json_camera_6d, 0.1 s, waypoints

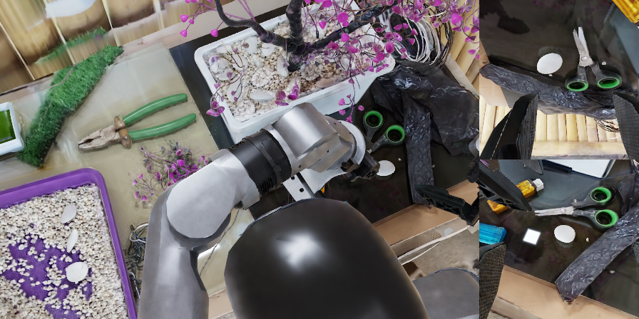R 262 10 719, -60 -27 75, 70 -64 33, 82. L 164 -5 772, 45 8 89, -56 -75 35, 49. Camera 761, 0 -43 -90
{"right": {"position": [0.262, 0.010, 0.719], "rotation": [-0.390, -0.725, -0.568, 0.697, -0.635, 0.333], "gripper": 0.082}, "left": {"position": [0.164, -0.005, 0.772], "rotation": [-0.697, 0.653, 0.295, -0.557, -0.753, 0.350], "gripper": 0.049}}

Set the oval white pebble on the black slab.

{"right": {"position": [0.262, 0.010, 0.719], "rotation": [-0.390, -0.725, -0.568, 0.696, -0.636, 0.333], "gripper": 0.082}, "left": {"position": [0.127, 0.006, 0.708], "rotation": [-0.705, 0.638, 0.309, -0.525, -0.763, 0.377], "gripper": 0.050}}
